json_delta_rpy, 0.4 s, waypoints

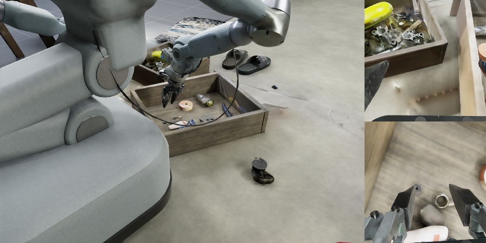R 280 71 94, -1 35 -94, 100 3 0, 44. L 302 325 224, 79 -22 -57, -26 -97 1, 101. Camera -429 -732 775, 57 58 -59, 71 -70 0

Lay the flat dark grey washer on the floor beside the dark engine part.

{"right": {"position": {"x": -26.6, "y": -4.2, "z": -1.3}, "rotation": {"roll": -0.4, "pitch": 0.4, "yaw": -2.0}}}
